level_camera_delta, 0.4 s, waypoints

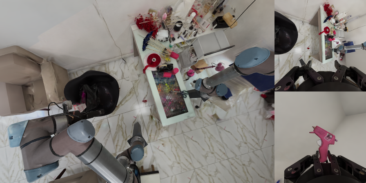R 832 99 713, 31 -9 95, 74 -59 -30, 37. L -221 580 -62, 56 82 14, 80 -58 19, 88. Camera 1114, 0 99 10, 100 0 0

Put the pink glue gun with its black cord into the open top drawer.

R665524473476532476463 L500500500500500500499
